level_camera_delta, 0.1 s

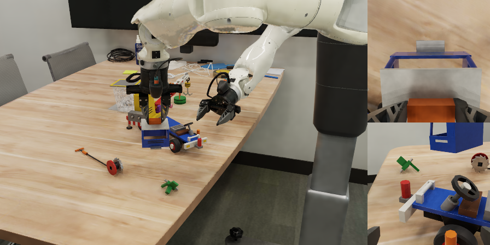R 80 454 1112, -50 26 -82, -85 0 52, 69. L -84 372 941, -5 99 11, -99 -4 -13, 34. Camera 529, 0 38 93, 100 1 0

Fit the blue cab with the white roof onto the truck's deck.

R500500500500500500501 L538480548503477500489
